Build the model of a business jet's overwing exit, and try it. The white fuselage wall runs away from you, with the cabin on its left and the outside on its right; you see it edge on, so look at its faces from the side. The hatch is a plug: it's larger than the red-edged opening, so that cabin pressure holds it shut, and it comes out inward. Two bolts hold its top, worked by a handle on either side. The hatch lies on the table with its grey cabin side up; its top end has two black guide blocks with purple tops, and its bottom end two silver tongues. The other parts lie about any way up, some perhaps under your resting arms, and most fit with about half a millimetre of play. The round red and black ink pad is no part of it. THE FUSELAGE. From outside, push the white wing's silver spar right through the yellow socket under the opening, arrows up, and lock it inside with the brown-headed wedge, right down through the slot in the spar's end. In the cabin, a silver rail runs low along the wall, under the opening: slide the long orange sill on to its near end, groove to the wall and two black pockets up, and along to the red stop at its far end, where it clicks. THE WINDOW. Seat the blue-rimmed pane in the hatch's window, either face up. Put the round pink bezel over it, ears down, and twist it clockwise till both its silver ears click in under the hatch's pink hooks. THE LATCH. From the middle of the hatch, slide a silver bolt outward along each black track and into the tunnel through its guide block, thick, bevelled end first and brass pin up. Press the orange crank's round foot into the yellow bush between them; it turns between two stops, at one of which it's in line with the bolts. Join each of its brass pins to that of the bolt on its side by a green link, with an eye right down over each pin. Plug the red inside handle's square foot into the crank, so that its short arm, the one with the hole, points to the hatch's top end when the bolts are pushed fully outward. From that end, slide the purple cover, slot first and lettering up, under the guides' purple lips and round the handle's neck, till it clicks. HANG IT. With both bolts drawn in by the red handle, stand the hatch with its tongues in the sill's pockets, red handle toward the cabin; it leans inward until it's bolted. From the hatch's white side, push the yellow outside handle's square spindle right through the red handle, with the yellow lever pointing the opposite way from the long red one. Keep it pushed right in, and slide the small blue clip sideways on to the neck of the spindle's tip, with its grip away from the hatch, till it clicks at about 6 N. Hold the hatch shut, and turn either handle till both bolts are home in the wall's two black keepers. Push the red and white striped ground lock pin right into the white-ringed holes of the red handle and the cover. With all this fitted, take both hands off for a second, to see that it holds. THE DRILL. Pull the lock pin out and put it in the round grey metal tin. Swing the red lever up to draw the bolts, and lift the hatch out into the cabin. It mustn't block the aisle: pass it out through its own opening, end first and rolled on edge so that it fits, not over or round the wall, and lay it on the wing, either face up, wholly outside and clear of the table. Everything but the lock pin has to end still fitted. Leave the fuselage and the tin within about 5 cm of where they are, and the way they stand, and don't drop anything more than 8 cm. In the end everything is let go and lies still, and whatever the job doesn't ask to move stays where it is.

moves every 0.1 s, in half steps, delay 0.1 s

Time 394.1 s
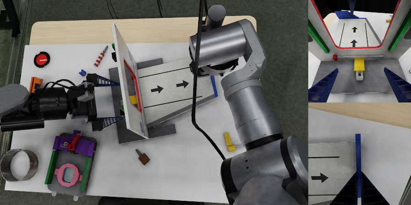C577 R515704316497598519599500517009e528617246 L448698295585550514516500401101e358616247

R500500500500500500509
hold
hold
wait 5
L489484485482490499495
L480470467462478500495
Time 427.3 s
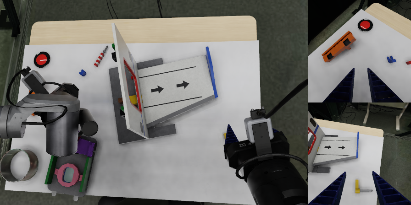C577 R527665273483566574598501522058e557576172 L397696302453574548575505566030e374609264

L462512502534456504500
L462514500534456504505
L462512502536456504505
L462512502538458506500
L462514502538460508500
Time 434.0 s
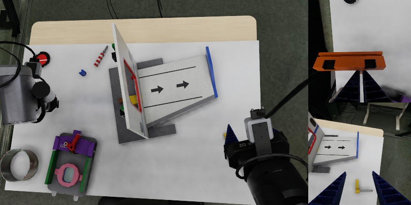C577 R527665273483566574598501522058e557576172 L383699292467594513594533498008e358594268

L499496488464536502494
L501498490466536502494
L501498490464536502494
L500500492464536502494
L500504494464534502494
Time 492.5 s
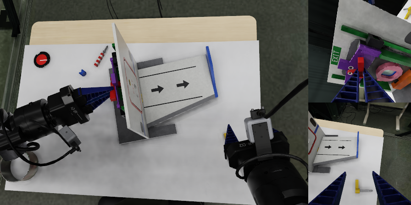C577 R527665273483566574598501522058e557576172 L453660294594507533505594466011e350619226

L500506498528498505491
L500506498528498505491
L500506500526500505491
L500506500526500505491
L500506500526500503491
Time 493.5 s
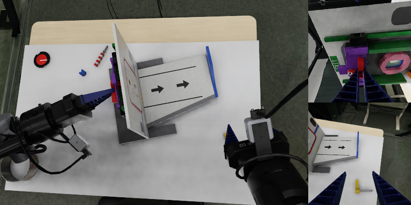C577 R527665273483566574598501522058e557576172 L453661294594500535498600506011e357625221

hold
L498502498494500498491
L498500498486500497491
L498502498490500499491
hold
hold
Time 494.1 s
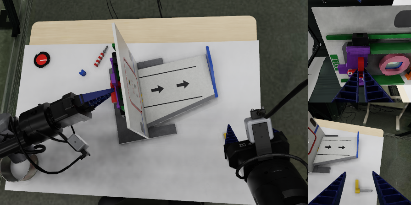C577 R527665273483566574598501522058e557576172 L453661294594501535499600500011e356624221

hold
L500502500500500500514
L500502500500500500507
hold
hold
hold
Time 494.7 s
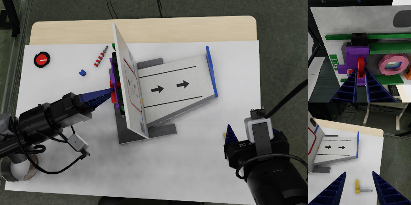C577 R527665273483566574598501522058e558576173 L452662294594501535499600500017e356624221

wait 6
R498514494491482486506 L478500491
R495528490483466475506 L455498484
R494534490478460469507 L445506487492496500500
R494534490478460469500 L454508494484494499500
R492532490479460471506 L466512502468488494500
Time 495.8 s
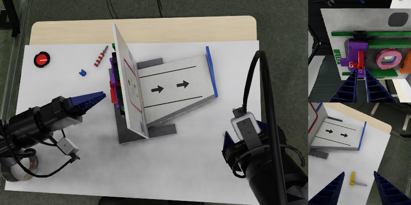C577 R526670271480577561589488544066e565571186 L445662292593501536500600496017e352622218

R492532490478460469500 L474514509456482492500e485490475
R494532492480460469506 L483514511451480490500
R494532492481460471500 L483514515451480488500
R496532492480460469506 L483516515451480488505
R492532494481462471500 L485518511451480488505
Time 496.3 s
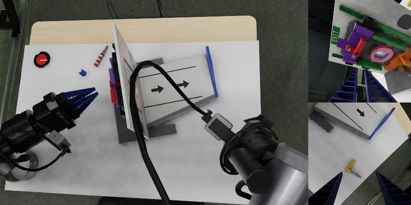C577 R525679267486592538562478576074e569573206 L439666296587510548513590458018e348619214

R490530495481462471506 L487516511451480488505
R494532494481462471500 L487516511451480488500
R492532492479462471506 L487516511453478488500
R494532492478462469505 L487514513455478488500
R492532492481460471506 L487514513453476488500
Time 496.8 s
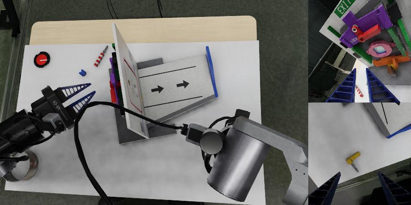C577 R524687265503598517525483595083e564590218 L435671299578525557534561428023e344616215

R494532492481460471500 L485514515453476490500
R496532492478462469506 L487512515455476490505
R494532494478462469505 L487512515457474490505
R498520498489478483500 L487512515457472490500
R500506500498494494500 L485512517457470490500
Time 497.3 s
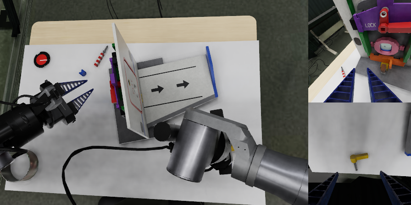C577 R522695262525597504489498599092e554604230 L431676303567543561557523421027e343614218

R504500500 L487510519459468490500
L487510519459468490500
L487510519459466490505
L485510521462464494505
Re503490512 L485510519462464494500
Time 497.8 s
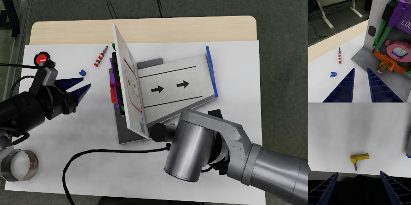C577 R522696262526596504488499599092e552604231 L427680306553562558579489440031e346617221

Re503488514 L485510521464464494500
L483512521464460496500e547530520
L483514519464460498500e553530523
L483512519466458500505
L479514521468456500505
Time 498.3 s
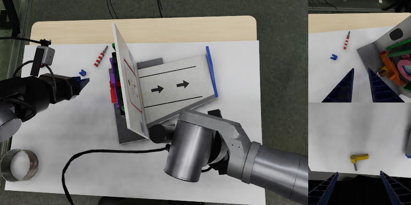C577 R522696262526596504487499599092e553603233 L423684309536579550593471478033e357624226

L481514521470456502505
L479516521470456504500
Re503490510 L483514521470454506500
Re503490512 L479516519472454507500
L481514519474454507500
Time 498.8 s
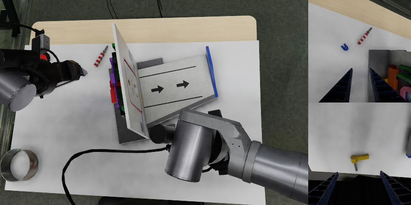C577 R522696262526596504488499599092e553603234 L419688313518591538594473521039e370627236

L479516517474452509500
L481514519477452513505
L481516517479452513505
L481516517481450515505e539462566
L479516515481450517500e540452570
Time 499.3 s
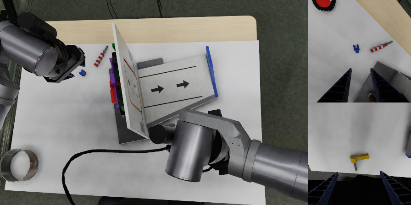C577 R522696262526596504488499599092e553602235 L415692318495598519574491567043e385623250

L483508511489474513500
L492504502496492504500
L496502498
hold
hold
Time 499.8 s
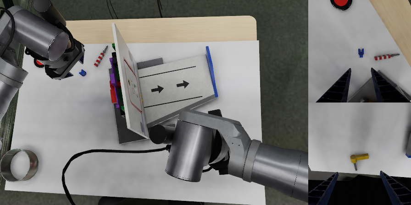C577 R522696262526596504488499599092e553602235 L413694319487599511562500578045e389618258

R502512502500498500489
R506522502500496500489
R506528502500494500494
R506528498
R502518498500496500500
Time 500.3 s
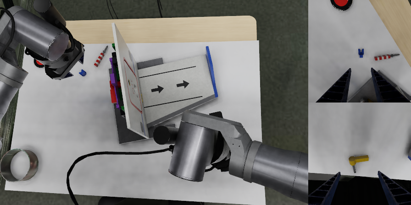C577 R524700263526596505485499599082e553603234 L413694319487599511562500578045e389618258

R502516500500496500489
R500520500500496500489
R504520500500496500493
R502518498
R504516500500496500500
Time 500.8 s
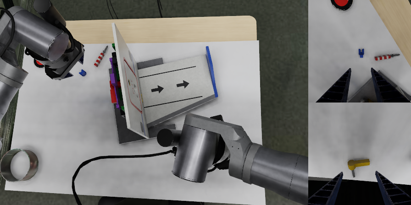C577 R525704263526596506482499598072e552604233 L413694319487599511562500578045e389618258

R502516500
R502514500
R500512500
R500512498
R500512498
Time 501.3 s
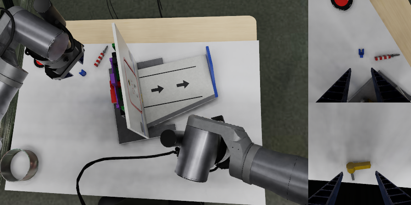C577 R526707263526596506481499598072e551605233 L413694319487599511562500578045e389618258

R500510498
R500510500
R500508500
R500510500
R500510500
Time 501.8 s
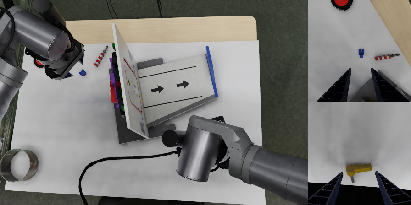C577 R526710264526596506481499598072e551606233 L413694319487599511562500579045e389618258

R500510498
R500510498
R500510500
R500510500
R498506500
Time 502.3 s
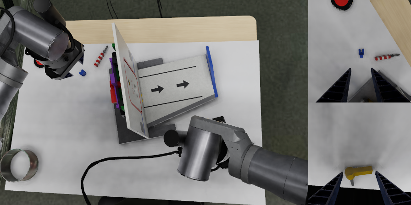C577 R527712264526596506481499598072e550606233 L413694319487599511562500579045e389618258

R498502498
hold
hold
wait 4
R498500500500498500460
R498500500500498500460
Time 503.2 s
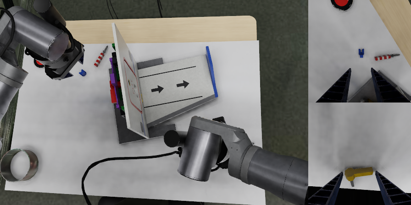C577 R527712264526596506480499598065e550607233 L413694319487599511562500579045e389618258

R498500500498500500460
R500500500500500500460
R500500500500500500460
R500500500500500500460
hold
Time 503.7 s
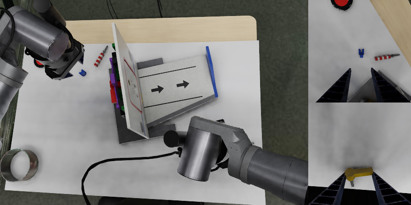C577 R527712264526596506480499598056e550606233 L413694319487599511562500579045e389618258

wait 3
R500470500
R500440500
R490434505504502506490
R480442503506504510490
R482464501509510520490
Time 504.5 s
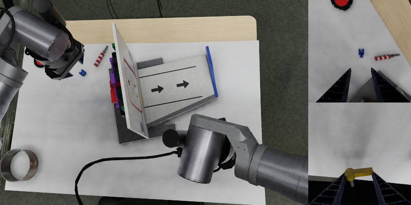C577 R526702263524597507481498598056e554601232 L413694319487599511562500579045e389618258

R484482501513514527490
R490490499516516529490
R484490499516516531490
R484490499514518529490
R484492499514518529490
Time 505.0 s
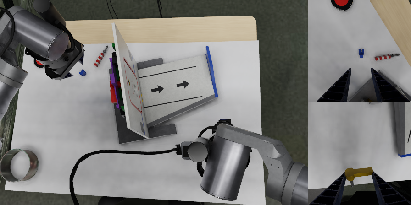C577 R521698264501598517497483598056e563592223 L413694319487599511562500579045e389618258

R482492499516516529490
R484494497514518529490
R482494497514518529490
R486494499514518529490
R486496497514518529490
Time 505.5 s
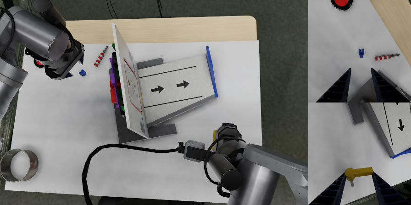C577 R515696264478592532519472594056e566585213 L413694319487599511562500579045e389618258

R486496499513518527490
R484496497512518529490
R482494497512518529490
R486494497514518529490
R484494497514518529490
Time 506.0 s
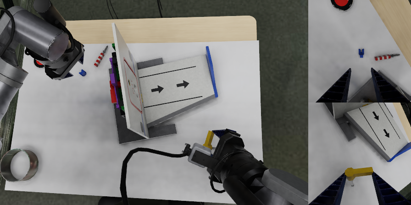C577 R509694264460578547541469586056e565586199 L413694319487599511562500579045e389618258

R486496497512520529490
R484496499512520529490
R484496499514518529490
R482494499514518529490
R482494499512516529490
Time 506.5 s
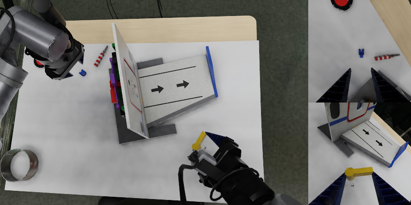C577 R503691264450561561560474575056e557593183 L413694319487599511562500579045e389618258

R480494499512516531490
R482496499512514531490
R482498497509514528490
R488500499507510518490
R486496499507506518490
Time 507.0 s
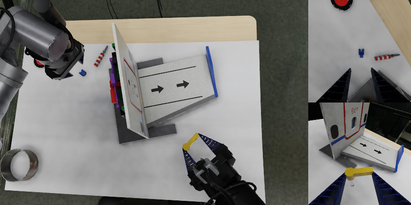C577 R497689264445537574576486564056e546603176 L413694319487599511562500579045e389618258

R486496499507506520490
R484498499507506518490
R488500499505504514490
R490502499503504514490
R488502499503504514490
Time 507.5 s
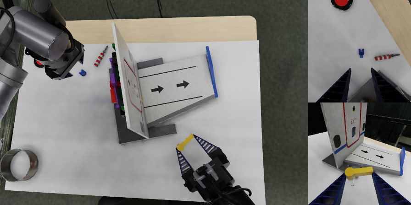C577 R493688264443524579580494559056e541608176 L413694319487599511562500579045e389618258

R486504499505504514490
R490504501505502514490
R494506500503502510490
R498508500
R498510498
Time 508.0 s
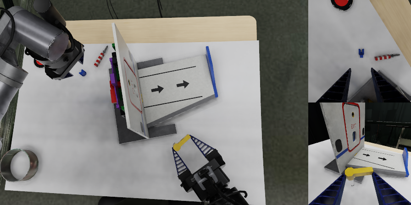C577 R491688264443516581582501558056e538613178 L413694319487599511562500579045e389618258

R500510500
R498510500
R498510500
R498510500
R500510500
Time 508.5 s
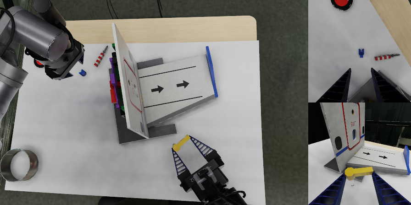C577 R490690263443516581582501557056e536614179 L413694319487599511562500579045e389618258

R498510500
R498512500
R498510500
R500506500
hold
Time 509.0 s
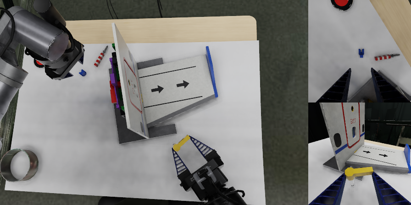C577 R490693264443516581582501557056e535616181 L413694319487599511562500579045e389618258

hold
hold
R500508496496504498507
R504514492494508496500
R509512486490506495500
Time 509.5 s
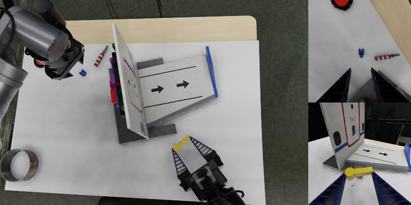C577 R490694263445518582583501556056e535616180 L413694319487599511562500579045e389618258

R515508483486502495500
R519504481486500495500
R517504481486500493500
R517506481486500493500
R517508479486500493500
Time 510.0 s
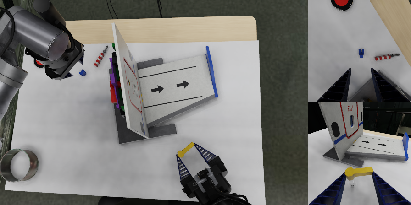C577 R493696259447530579584503554056e538610176 L413694319487599511562500579045e389618258

R519512477484500493500
R521516475482498491500
R521520475477498489500
R521524475477498487500
R515520479484498491500
